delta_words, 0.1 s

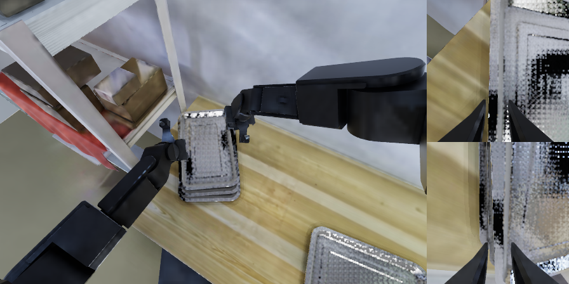R 62 596 406, -26 96 9, -96 -25 -11, 28. L -125 605 319, 17 82 55, 97 -25 6, 27. Base. Camera 647, -1 87 50, 100 1 0

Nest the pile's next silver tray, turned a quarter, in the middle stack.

R left 1 down 1 away 1 tipaway 0 close 11 L down 2 near 1 tipaway 0 close 10
